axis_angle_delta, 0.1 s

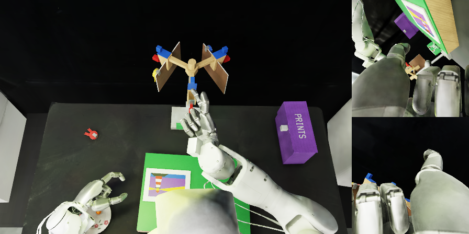R 544 3 389, 64 43 63, -57 -28 77, 93, tips -62 -45 199, -60 -153 199, -22 -77 99, -1 -79 92, 17 -86 81. L 320 243 117, 16 -89 -42, 96 25 -15, 48, tips -50 70 198, -49 128 199, -20 76 100, 0 78 94, 19 84 83. Camera 49 44 1232, 45 1 -90, 2 -100 -1

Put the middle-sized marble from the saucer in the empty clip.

right position: 0.0 0.0 0.0; rotation: 0.15 0.97 0.21 0.1; gripper: 9.5; thumb: 0.0 -0.1 0.0; index: 0.0 0.0 0.0
left position: -1.2 2.2 -1.8; rotation: 0.97 -0.26 0.00 8.9; gripper: 4.9; thumb: 0.0 0.0 0.0; index: 0.0 -0.1 0.0; middle: 0.0 0.0 0.0; ring: 0.0 0.0 0.0; little: 0.0 0.0 0.0
